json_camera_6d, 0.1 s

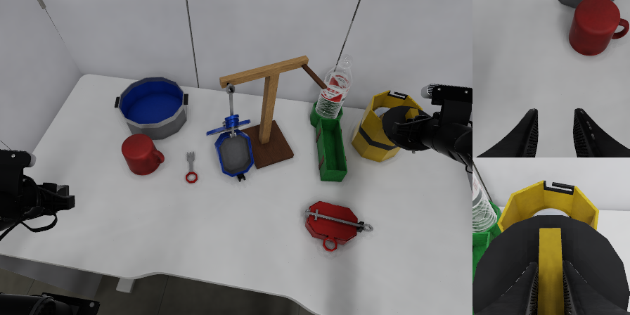R 386 -71 648, 9 -30 95, 99 10 -6, 16. L -341 63 568, 3 -10 100, 100 5 -2, 26. Camera 716, 0 -53 -85
{"right": {"position": [0.386, -0.071, 0.648], "rotation": [0.081, -0.948, -0.307, 0.993, 0.105, -0.061], "gripper": 0.016}, "left": {"position": [-0.341, 0.063, 0.568], "rotation": [0.043, -0.994, -0.097, 0.999, 0.045, -0.024], "gripper": 0.026}}

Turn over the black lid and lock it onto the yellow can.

{"right": {"position": [0.387, -0.078, 0.652], "rotation": [0.089, -0.948, -0.307, 0.993, 0.110, -0.052], "gripper": 0.000}, "left": {"position": [-0.341, 0.063, 0.568], "rotation": [0.042, -0.994, -0.097, 0.999, 0.044, -0.024], "gripper": 0.026}}
